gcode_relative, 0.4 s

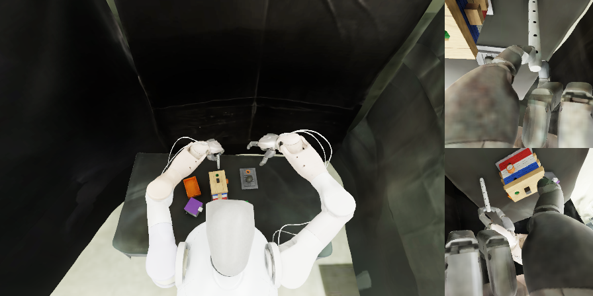R 532 -170 312, -7 27 -96, -85 -52 -8, 95, tips -62 -44 199, -62 -159 197, -22 -78 97, -3 -80 91, 16 -86 80. L 627 44 153, 13 -8 -99, 80 -58 15, 13, tips -40 85 192, -40 107 193, -25 78 97, -3 80 93, 15 86 83. Camera -113 10 1352, 56 0 -83, 0 -100 -1

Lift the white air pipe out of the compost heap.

T2 G91 G1 X0.0 Y-0.9 Z-6.6 A0.0 B0.0 C0.0 S0.0
